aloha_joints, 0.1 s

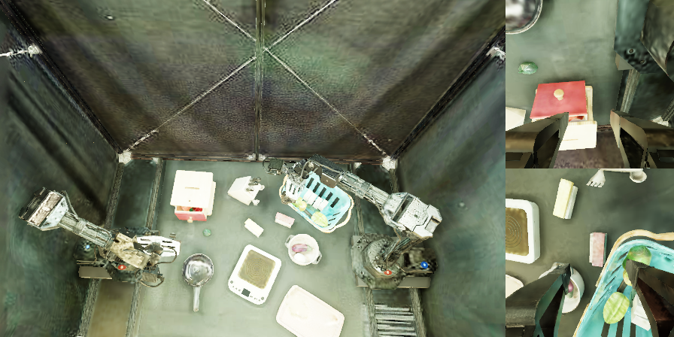R joints -39 4 9 21 67 -26, 198 -107 196, -16 34 -93, 92 -29 -26, 58. L joints -22 -33 52 26 86 66, 46 318 165, 50 4 -86, 5 100 7, 46. Camera -210 6 1259, 43 1 -90, 3 -100 0
[-0.390, -0.569, 0.902, 0.459, 1.495, 1.146, 0.73, -0.677, 0.063, 0.160, 0.375, 1.175, -0.446, 0.92]

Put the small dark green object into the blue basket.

[-0.390, -0.569, 0.902, 0.459, 1.495, 1.146, 0.73, -0.588, 0.101, 0.084, 0.319, 1.149, -0.334, 0.79]
